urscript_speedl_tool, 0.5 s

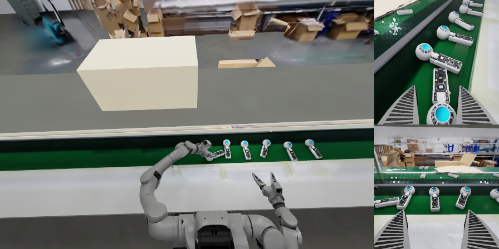R 499 1110 434, 0 36 93, 100 0 1, 119. L 183 1193 668, 65 70 29, 41 0 -91, 83. Camera 1270, -2 78 63, 100 3 0

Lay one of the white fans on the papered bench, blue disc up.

speedl(in_tool([-0.001, 0.000, 0.000, 0.00, 0.00, 0.00]), a=5) # right
rq_move(2) # right
speedl(in_tool([-0.005, 0.012, 0.081, 0.00, 0.00, 0.00]), a=5) # left
rq_move(76) # left
